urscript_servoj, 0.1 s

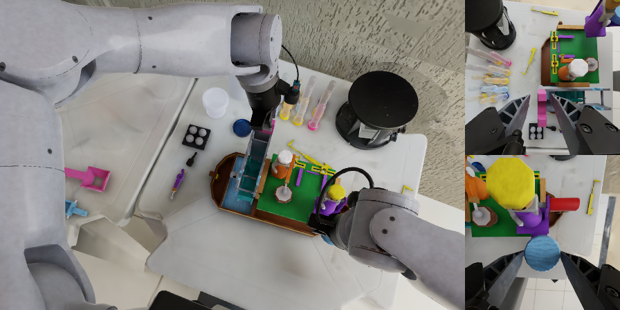R joints -16 -27 -7 -134 148 17 -77, 278 -150 212, 15 0 -99, 3 -100 1, 54. L joints -12 -63 32 -79 -56 35 -48, 467 55 243, 1 -26 -97, -100 -6 0, 35. Camera 100 12 897, 37 13 -92, 34 -94 0
servoj([-0.2714, -0.4701, -0.1200, -2.3454, 2.5912, 0.2880, -1.3521]) # right
rq_move(88) # right
servoj([-0.2159, -1.1014, 0.5552, -1.3818, -0.9819, 0.6078, -0.8362]) # left
rq_move(146) # left

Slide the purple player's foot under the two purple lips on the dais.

servoj([-0.2910, -0.5183, -0.1329, -2.3625, 2.5616, 0.2268, -1.3684]) # right
rq_move(216) # right
servoj([-0.2126, -1.1013, 0.5569, -1.3825, -0.9822, 0.6042, -0.8342]) # left
rq_move(149) # left
